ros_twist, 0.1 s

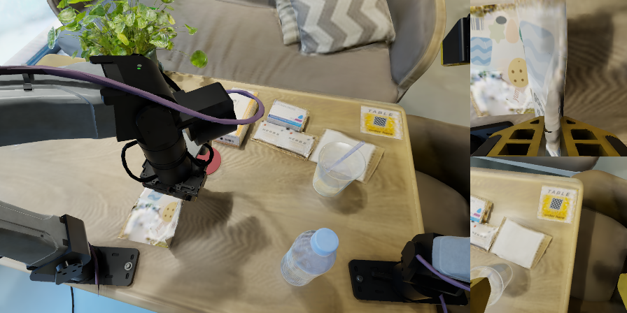R 268 -352 300, 45 1 -89, -1 -100 -2, 94. L 115 113 117, 0 0 -100, -23 -97 0, 8. Camera -82 0 551, 54 4 -84, 5 -100 -2

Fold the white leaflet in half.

right_twist: {linear: {x: 0.000, y: 0.000, z: 0.000}, angular: {x: 0.00, y: 0.00, z: 0.00}}
right_gripper: {position: 0.094}
left_twist: {linear: {x: 0.049, y: 0.155, z: -0.009}, angular: {x: 0.00, y: 0.02, z: 0.08}}
left_gripper: {position: 0.000}
